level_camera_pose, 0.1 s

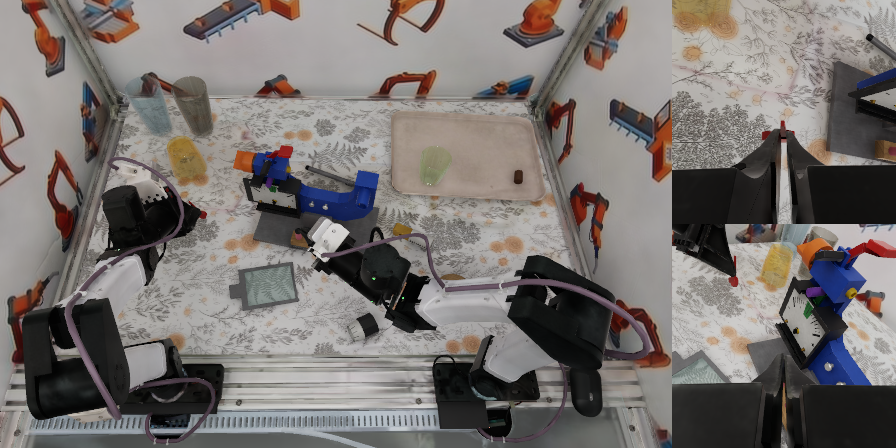R -43 758 410, -77 0 63, 60 -31 74, 0. L -286 848 507, 24 45 86, 90 -43 -2, 4. Camera 954, 2 87 49, 100 -2 0
R489690352423500563560469574000 L428712377524545586590457498004

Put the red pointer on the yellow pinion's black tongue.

R491688351422498562560470574000 L437706378527535590588454491000
